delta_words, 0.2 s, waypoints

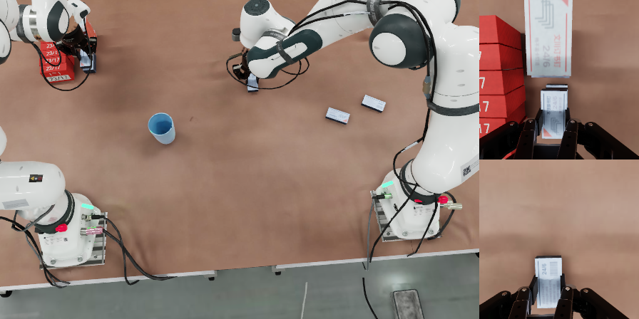R 31 1162 718, -2 100 -2, 99 2 12, 34. L -562 1135 801, -3 100 -1, 99 3 12, 35. Camera 1184, -1 94 34, 100 1 0

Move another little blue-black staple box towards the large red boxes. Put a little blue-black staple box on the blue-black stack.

R left 3 away 3 tipaway 1 tipright 2 close 34 L right 2 away 1 tipright 1 close 34
